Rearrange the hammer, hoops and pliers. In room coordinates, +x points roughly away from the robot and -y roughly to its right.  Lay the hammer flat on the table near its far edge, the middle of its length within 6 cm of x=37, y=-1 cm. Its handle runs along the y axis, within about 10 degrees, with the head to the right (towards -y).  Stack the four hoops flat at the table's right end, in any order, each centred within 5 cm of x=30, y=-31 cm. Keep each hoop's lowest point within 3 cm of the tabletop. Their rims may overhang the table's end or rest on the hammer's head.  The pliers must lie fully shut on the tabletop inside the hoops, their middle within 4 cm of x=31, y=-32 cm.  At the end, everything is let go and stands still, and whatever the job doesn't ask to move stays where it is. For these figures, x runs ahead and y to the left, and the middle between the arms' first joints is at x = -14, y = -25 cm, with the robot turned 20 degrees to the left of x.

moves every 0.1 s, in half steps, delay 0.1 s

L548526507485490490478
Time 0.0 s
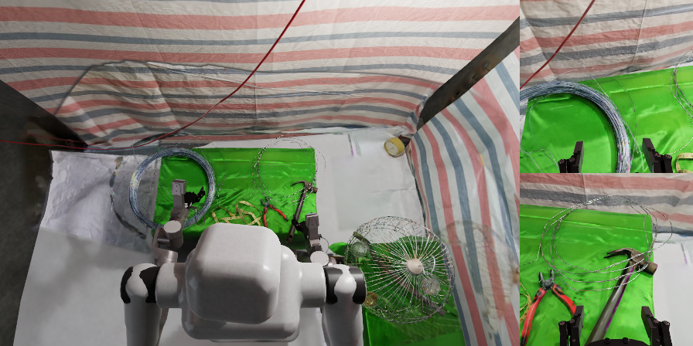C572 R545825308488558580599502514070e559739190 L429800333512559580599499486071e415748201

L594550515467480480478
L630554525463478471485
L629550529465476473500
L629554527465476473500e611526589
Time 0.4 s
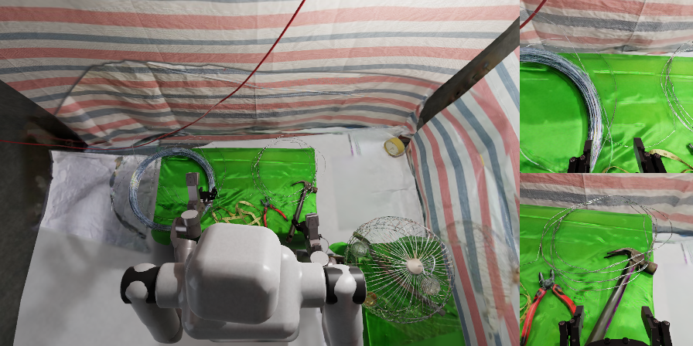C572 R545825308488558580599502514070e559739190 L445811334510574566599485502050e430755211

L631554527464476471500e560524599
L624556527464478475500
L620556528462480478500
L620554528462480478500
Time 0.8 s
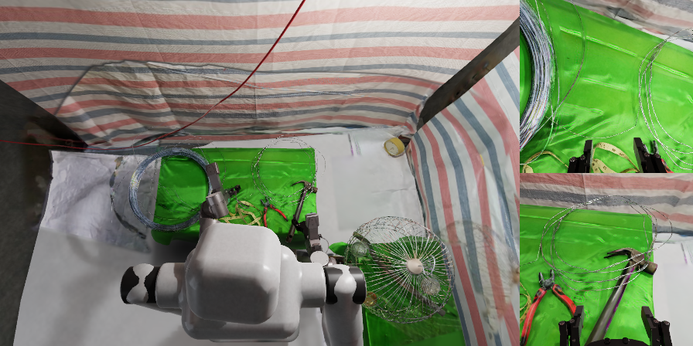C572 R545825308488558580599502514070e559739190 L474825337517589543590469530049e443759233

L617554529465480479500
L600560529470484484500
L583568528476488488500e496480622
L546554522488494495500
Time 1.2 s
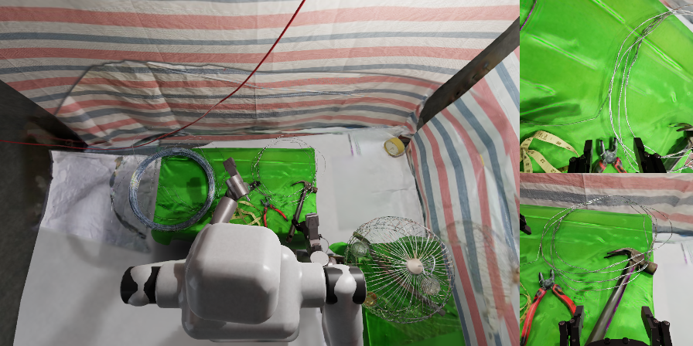C572 R545825308488558580599502514070e559739190 L494836341525593526581465548049e444759252

L510538520
L500520508
L501506504e490498515
L503498503e490498509
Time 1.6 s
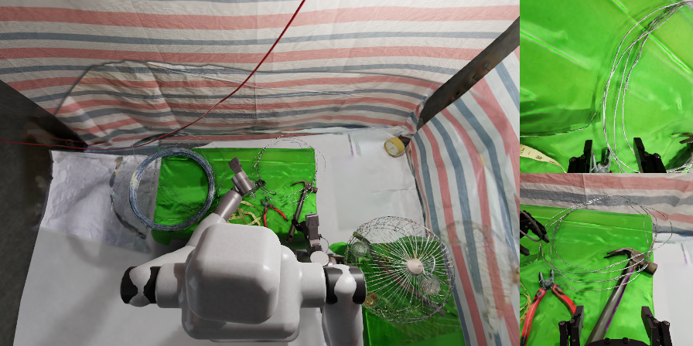C572 R545825308488558580599502514070e559739190 L497843343526594524579466550049e444757262

L495498506
hold
hold
hold
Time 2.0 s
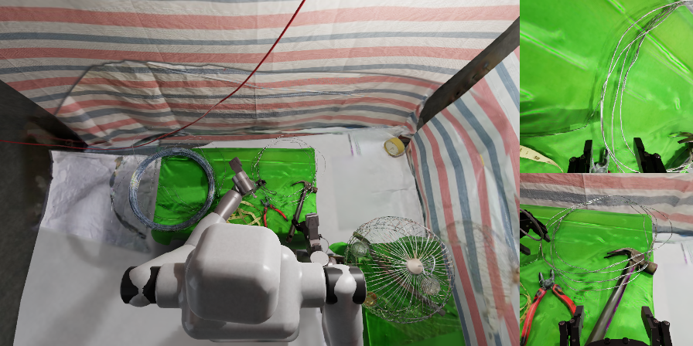C572 R545825308488558580599502514070e559739190 L497843344525594524580466550049e443757264

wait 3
L507526504
L515550508
L514552504
L510538505
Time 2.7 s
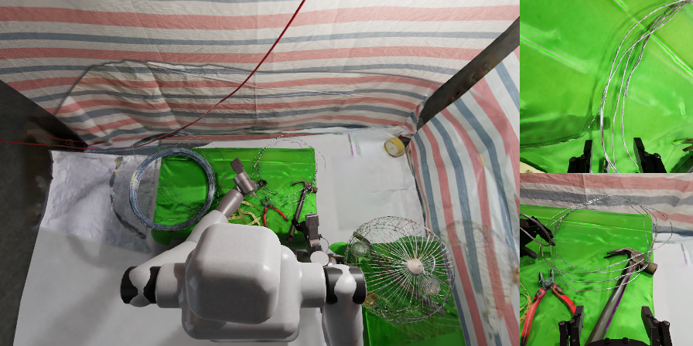C572 R545825308488558580599502514070e559739190 L499849345526594524579465550049e444755267

L509522508501500502490
L511512509501500502490
L513506511500502500483
L512506511501502502488
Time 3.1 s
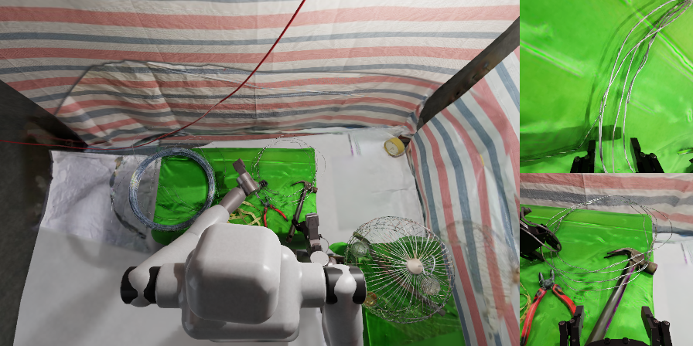C572 R545825308488558580599502514070e559739190 L501853346526594524579465551039e445752274

L512506511501502502482
L510508512503504503488
L501508512503504503484
L495510510504504505488
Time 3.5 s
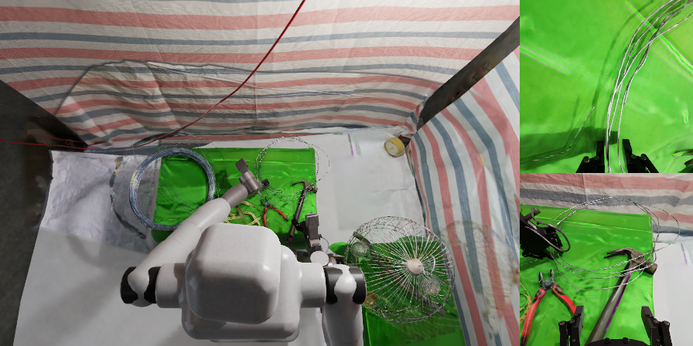C572 R545825308488558580599502514070e559739190 L505855348527594523579465551017e445746282

L495508506503502503484
L495504504502502506490
L499500502501502504493
L499500502501502502493
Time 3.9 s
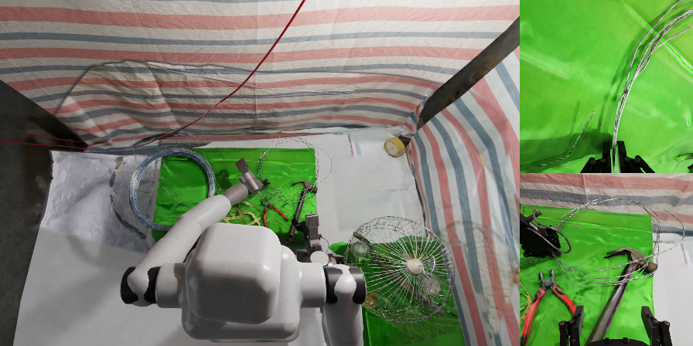C572 R545825308488558580599502514070e559739190 L504856348526594524579465551008e445744285

L499500502501500502493
L499480502
L500460500
L500440500503504497493
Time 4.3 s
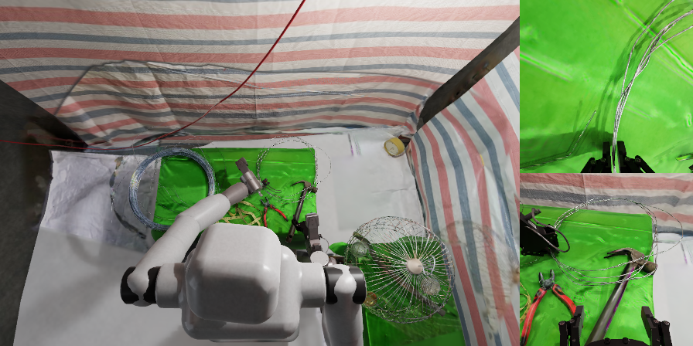C572 R545825308488558580599502514070e559739190 L503852348524594524580467550008e440744286

L496430499503506497494
L490424495505506496494
L490420495505506496494e429504493
L496450493503504497494e460504493
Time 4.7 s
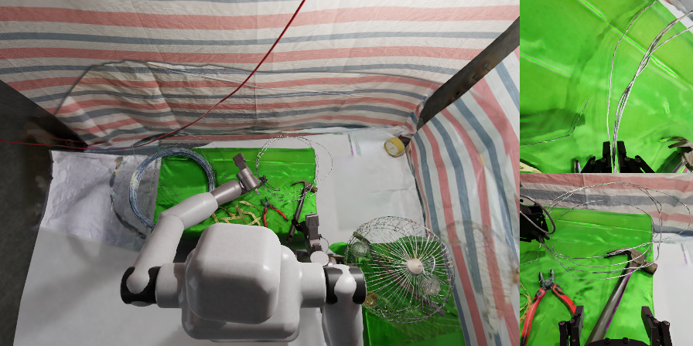C572 R545825308488558580599502514070e559739190 L500840348525593526581465547008e428745287

L505484490
L505504488
L504506491
L504504491
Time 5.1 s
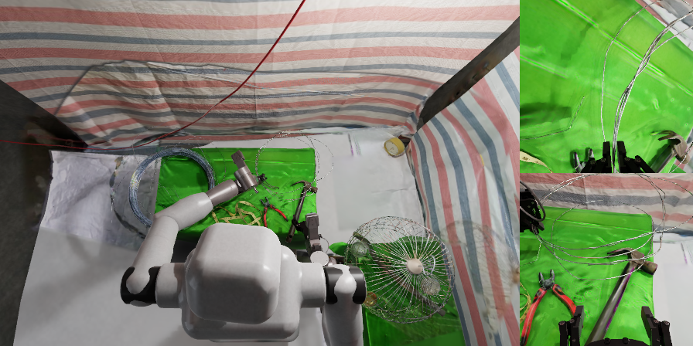C572 R545825308488558580599502514070e559739190 L500835349526593527581464546008e424745286

L502504493
L501502496
hold
hold
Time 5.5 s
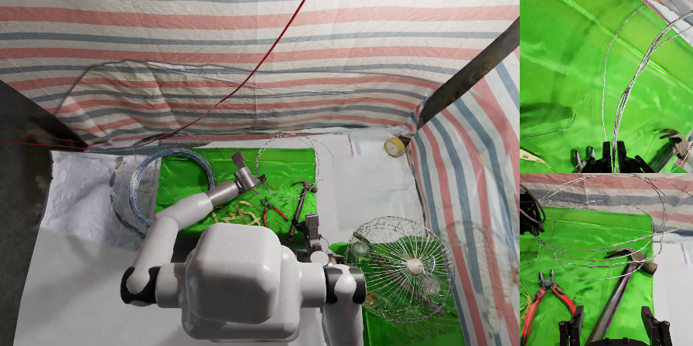C572 R545825308488558580599502514070e559740190 L500836348526593527581464546008e423745286

hold
R515510537485504500462 L452490499500502500494
R530520575468510499462 L402482501500504500494
R537506608470512498474 L370480504501504502494
R537502614470512498493 L374476503
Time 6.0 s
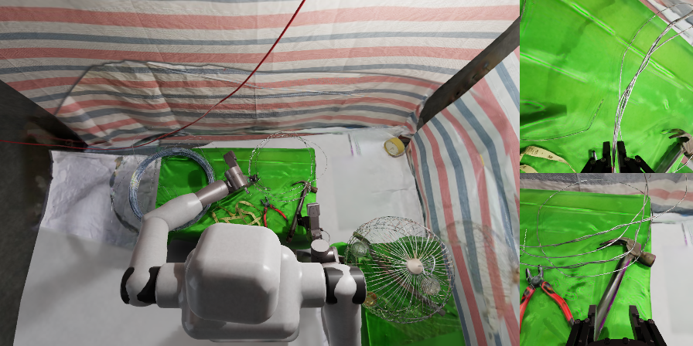C572 R549830317492573568600504508033e559747201 L485833348527593526582464544008e411744284

R538508610468512499500 L378474502500504500494e408484464
R537508614470512498500 L378474504500506500494e416482460
R539508612470512498500 L376476504
R537508612468512499500 L374476505500502500494
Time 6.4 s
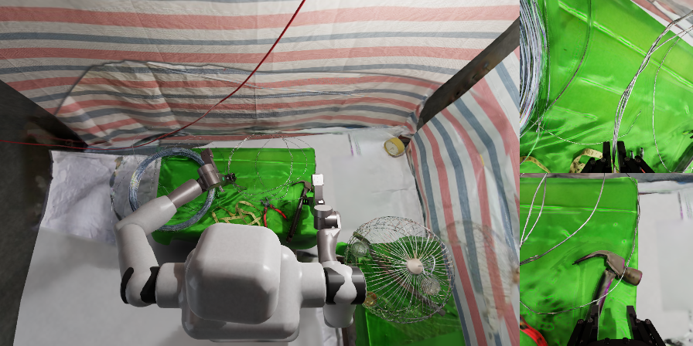C572 R556833333497587550600503500033e559757223 L464829348527593525584464541008e394740278

R537510612468512497500 L374476505500504500494
R535510613466512499500 L374476505
R526522597473508500500 L374474505502502501494e444468458
R521530581481506499500 L374474505502504501494e450470458
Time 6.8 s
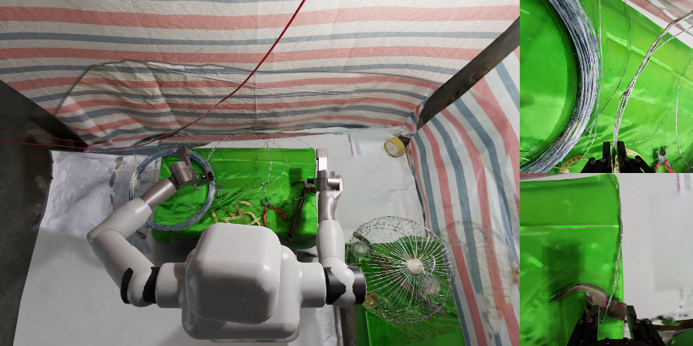C572 R564838352501596527600501492033e558758255 L440824348528593524585464539008e380732272

R511536545489504499500 L376476503
R503530524 L370478504501502502494
R498520507 L368478505499504502494
R498508501 L369476507
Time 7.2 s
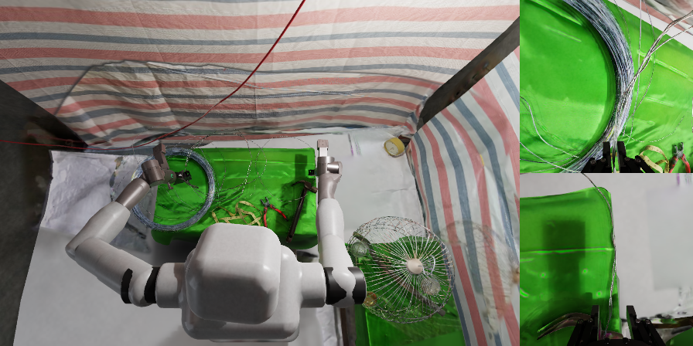C572 R566845360503598520599500489033e557752272 L413820347530593522586464535008e371724265

L399478510
L429484508502500501494
L470490504
L485494504e501506496
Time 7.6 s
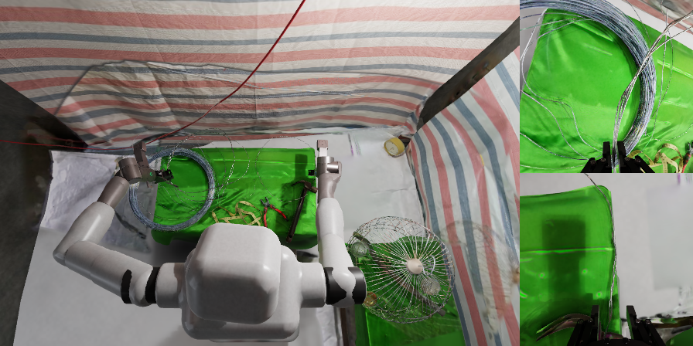C572 R566845360503598521599500489033e557752273 L399817348530593522587464535008e368720263

L495496506e503508497
hold
hold
hold
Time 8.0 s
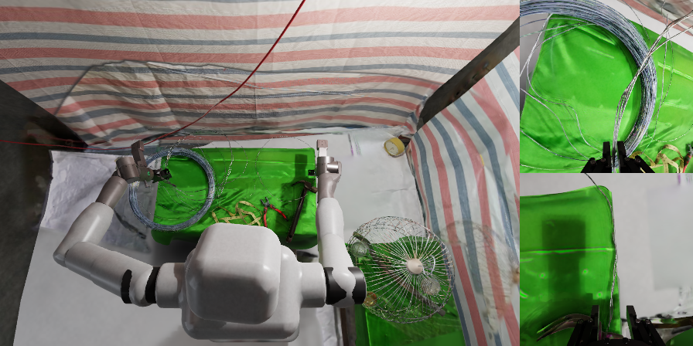C572 R566845361503598521599500489033e557752273 L398816349530593523587464534008e368720262

hold
R499524504
R500550508
R499550504
R501536504
R502516506500500500468
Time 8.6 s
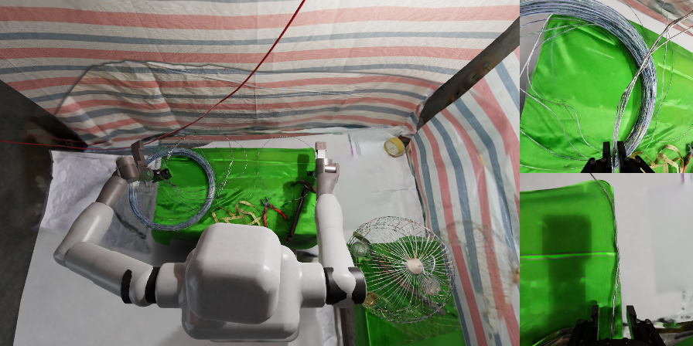C572 R566853362503598521599500489033e556749278 L398816349530593523587464534008e368720263

R501504502500500500468
R501500502500500500480
hold
hold
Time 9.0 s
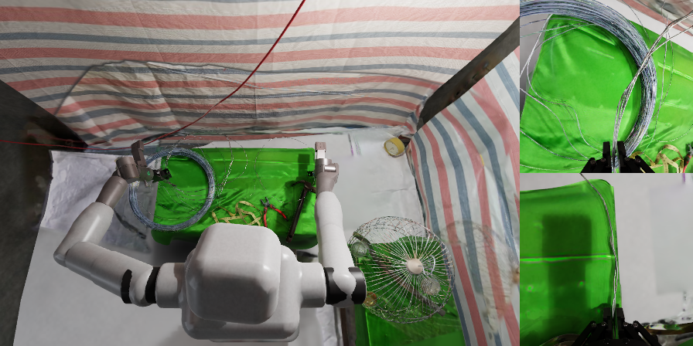C572 R566854362503598521599500489006e556748281 L398816349530593523587464534008e368720263

hold
R500478500
R499456498
R501438496504500499496
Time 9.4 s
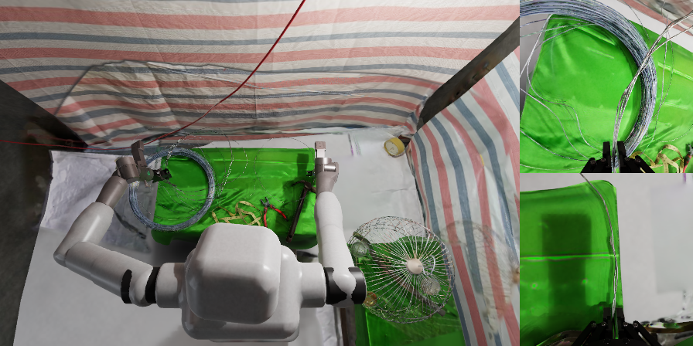C572 R565850362502598520599500490006e556750277 L398816349530593523587464534008e368720263

R502432491506502498496
R500424485508502498496
R497420484508500498496
R497452488
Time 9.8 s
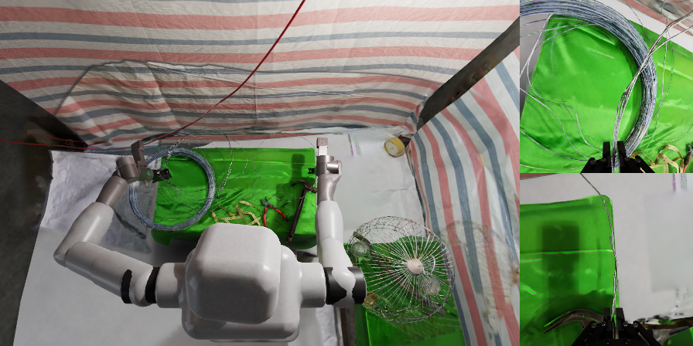C572 R564835360504597524599499490006e557754268 L398816349530593523587464534008e368720263

R503486495
R507502494
R503502497
hold
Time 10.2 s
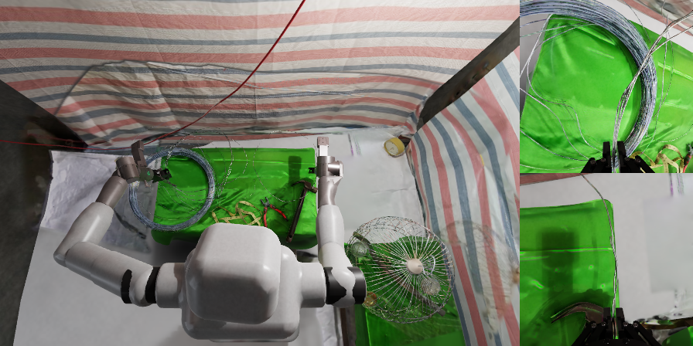C572 R564833360504597525599499490006e558755265 L398816349530593523587464534008e368720263

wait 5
R499454498504496499496
R498408499506494498496
R503374497508488491496e652446492
R499356490506484492496e644436496
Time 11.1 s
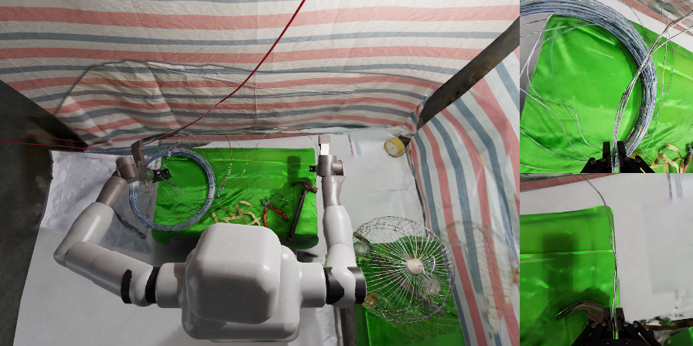C572 R564826361503596528599500489006e567753264 L398816349530593523587464534008e368720263

R484356488506484492496e618438504
R474362489506484492496e588444508
R438402493504486493496e532472518
R412446505505492494496
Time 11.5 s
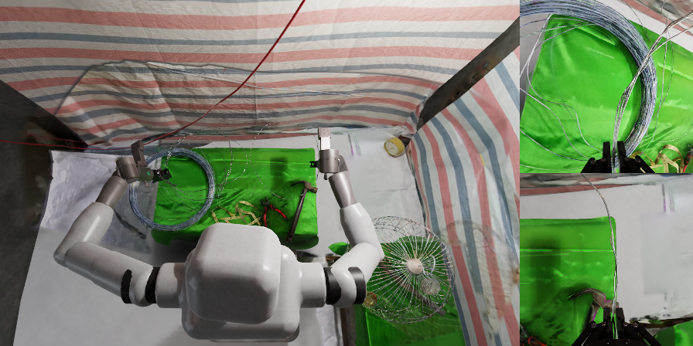C572 R560802359506595531600495497006e581746266 L398816349530593523587464534008e368720263

R379484508
R365496510e445510541
R361502509e447502547
R370502511
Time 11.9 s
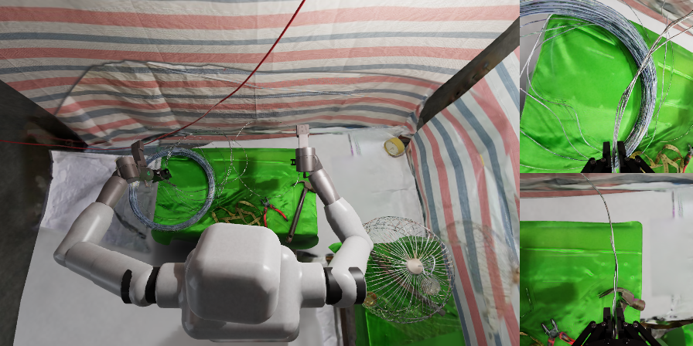C572 R539801360505595532600495498006e575746272 L398816349530593523587464534008e368720263

R365502510
R367502509
R375498513
R372498512
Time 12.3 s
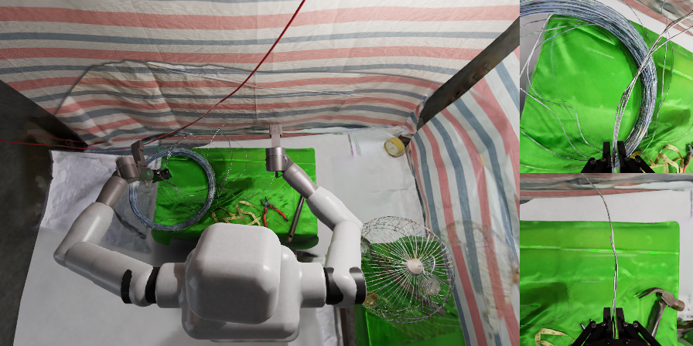C572 R513803360505595531600496498006e565742284 L398816349530593523587464534008e368720263

R372498512
R369500509
R384506496
R399510483
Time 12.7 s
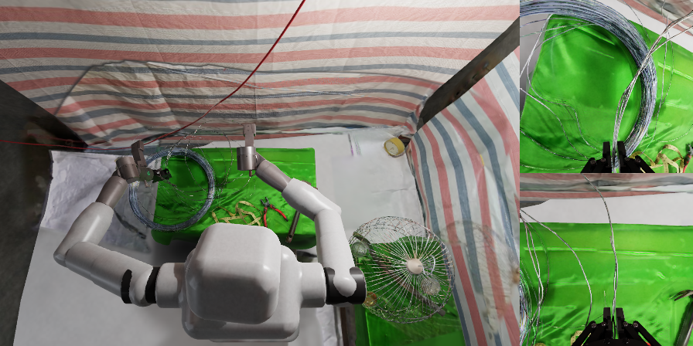C572 R486804361505595532600495499006e547738292 L398816349530593523587464534008e368720263

R432512482
R454506486e477482515
R480502495e496482516
R495496506
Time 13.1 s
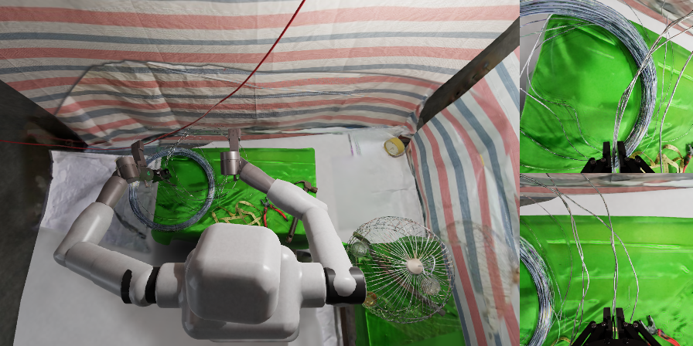C572 R476806358505595531600495499006e539737293 L398816349530593523587464534008e368720263

R497496505
R497498503
R497496503
R497496503
R496498501
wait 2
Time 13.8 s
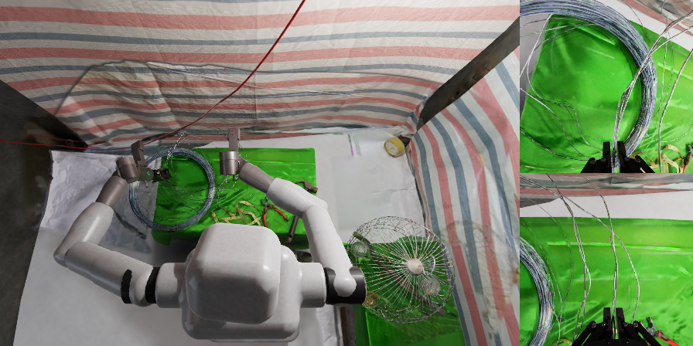C572 R476806359505595532600495499006e539736294 L398816349530593523587464534008e368720263

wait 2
R499508498
R497516497
R498518494501500502496
R498518494e509492508
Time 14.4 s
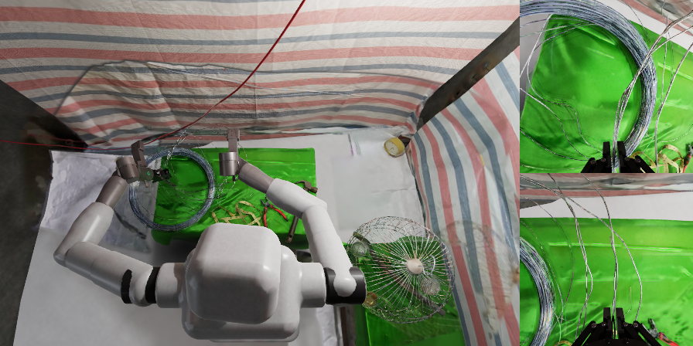C572 R475808358504594533600496499006e538736294 L398816349530593523587464534008e368720263

R501516496e508486512
R505512503
R502512501
R502510499
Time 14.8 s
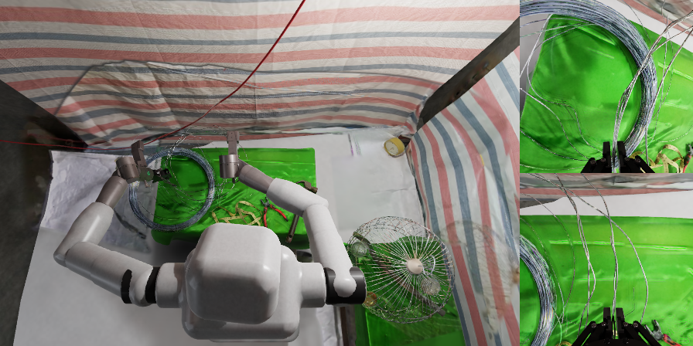C572 R475810358504594533600496499006e539734296 L398816349530593523587464534008e368720263

R502506499e503488510
R502506499500500500514e503488512
R507502504501500498513
R507502502499500498510
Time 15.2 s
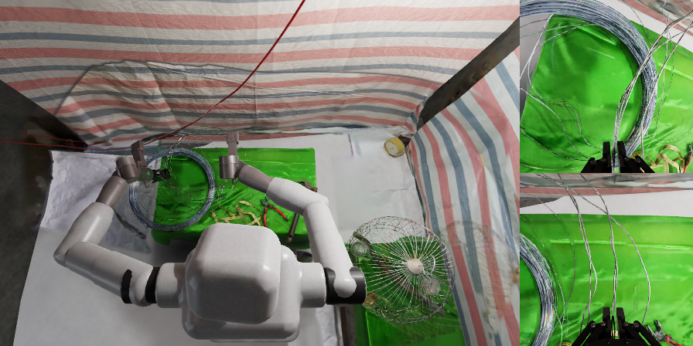C572 R474811358503594533600497499016e539733297 L398816349529593523587464534008e368720263

R504502501
hold
hold
hold
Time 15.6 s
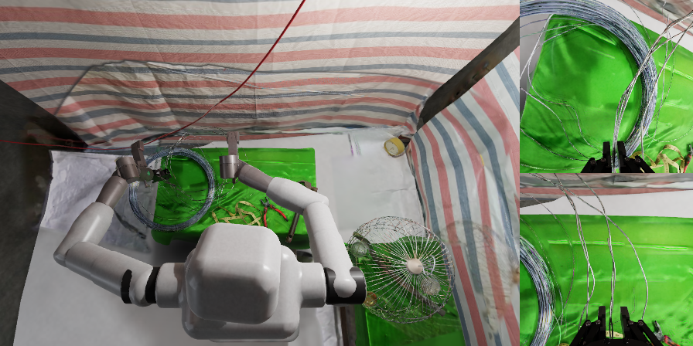C572 R475811358504594533600496499017e540733297 L398816349529593523587464534008e368720263

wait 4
R499464488
R499430475
R528438475501500504527
R564464477501500504527
R610492483503500497518e616464512
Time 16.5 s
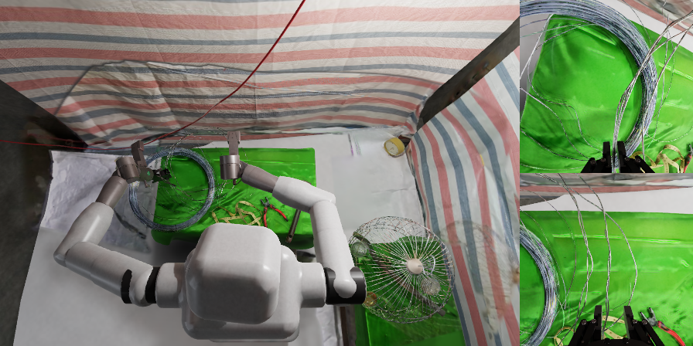C572 R478802353503595531600498499034e548731298 L398816349529593523587464534008e368720263

R620502482e619472495
R625520480496504501500
R621532480491508505500
R615550479486512510500
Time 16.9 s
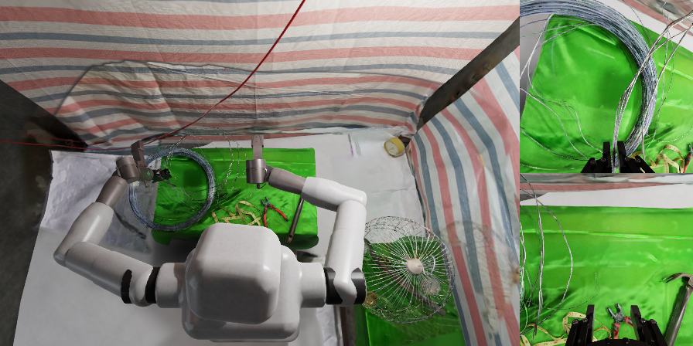C572 R504805349503595530600498497044e571726295 L398816349529593523587464534008e368720263

R610562479483516513500
R613568480479518512500e567492460
R611570482479518512500e555494461
R615570486479520512500
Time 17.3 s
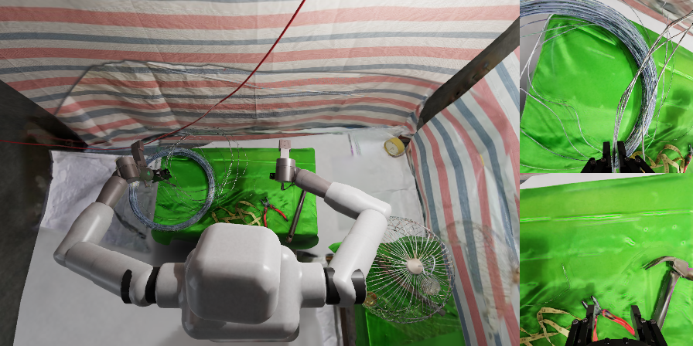C572 R522815346496598519599507488044e585725288 L398816349529593523587464534008e368720263

R613572482479520512500
R614570484479520512500
R611570482479520512500
R592574486482518509500e493530481
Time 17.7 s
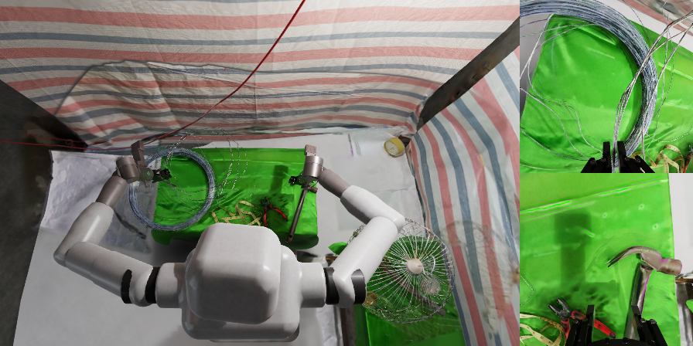C572 R546831342486599503595515472044e590726282 L398816349529593523587464534008e368720263

R571580488485514506500e474540491
R526566488491508505500
R504548493
R491522496
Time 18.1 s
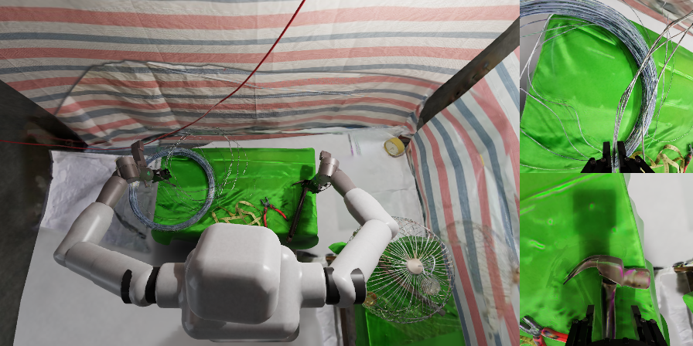C572 R555842341483598498593515465044e588730281 L398816349529593523587464534008e368720263

R496510495
hold
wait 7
R493524498
R488546493
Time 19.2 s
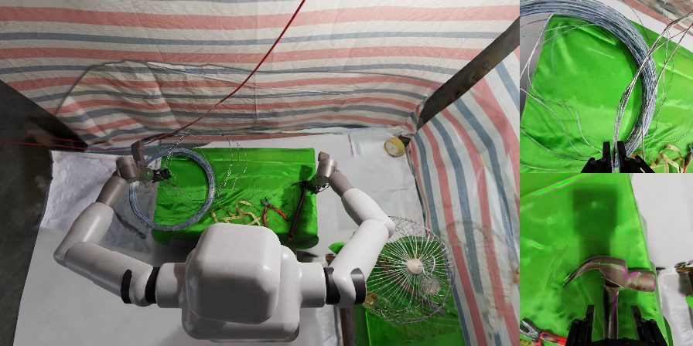C572 R554845341483598498593515466044e585732282 L398816349529593523587464534008e368720263

R487548489
R492538494
R498522499500500500484
R500512500500500500485
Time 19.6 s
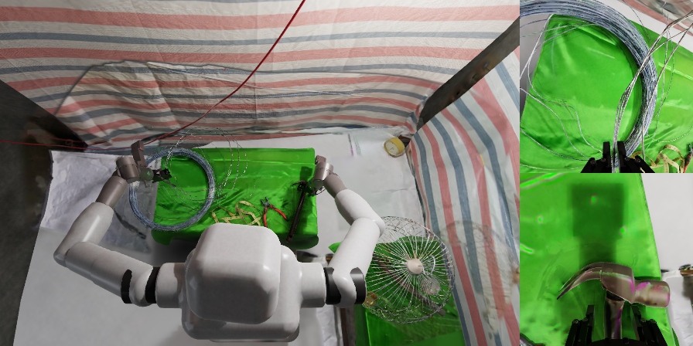C572 R551853339483598497593516466042e580735283 L398816349529593523587464534008e368720263

R502504499500500500462
R500500500500500500470
R500500500500500500476
R500500500500500500476
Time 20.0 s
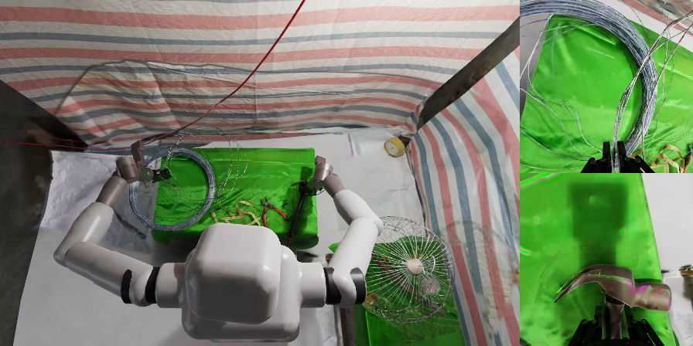C572 R552854339483598497593516466025e580735283 L398816349529593523587464534008e368720263

R500500500500500500476
R500474500
R500448500
R498432507
R497428511
R497454511
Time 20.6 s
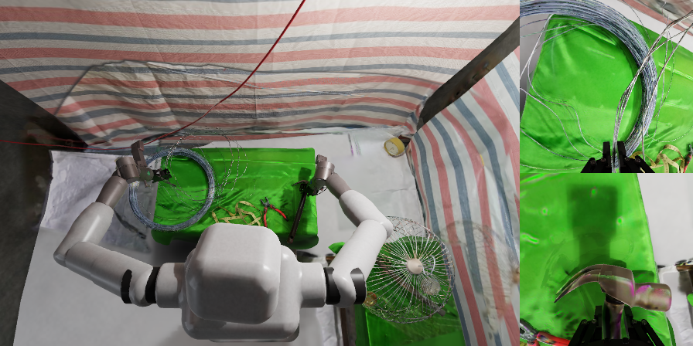C572 R552845338484599496593514466025e585733281 L398816349529593523587464534008e368720263

R497480511e506500492
R496492509e499506496
R495494506
R495496504
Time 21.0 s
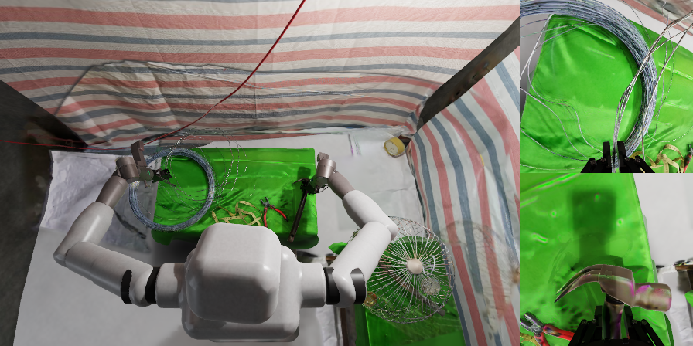C572 R552842339483599497593515466025e588732280 L398816349529593523587464534008e368720263

R495496506
R497496505
R497496505
R499498502
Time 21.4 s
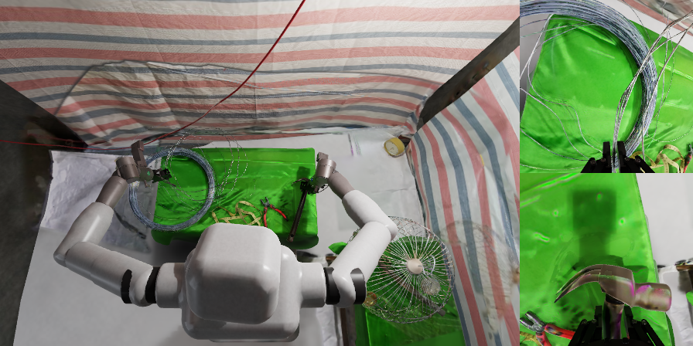C572 R552842339483599497593515466025e588732280 L398816349529593523587464534008e368720263

hold
hold
R475500514501518504490
R450500527504538505490
R434502532504544507490
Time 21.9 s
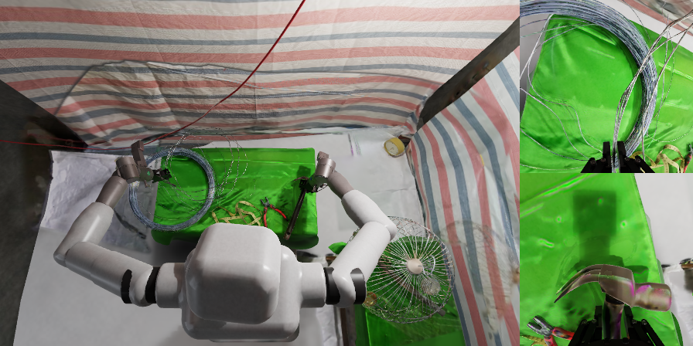C572 R548841343481598502587517454025e586733279 L398816349529593523587464534008e368720263

R434502525504544507490
R434502525504544507490e463544480
R434504525504544507490e455550475
R428504525505546509490
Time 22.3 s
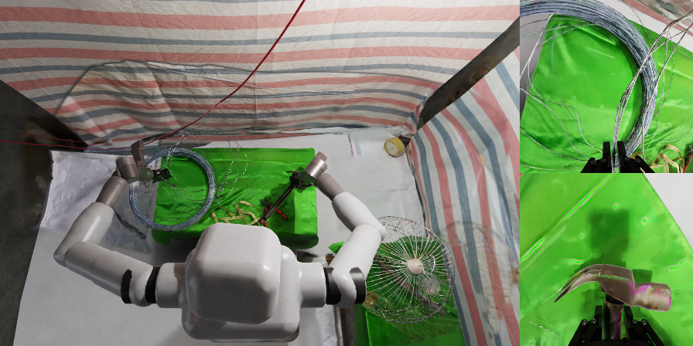C572 R537841348480597510570522432025e581739278 L398816349529593523587464534008e368720263

R429504522505544509490
R432502524504544507490
R431502526504544507490e433540486
R431502526503544510490e425540484
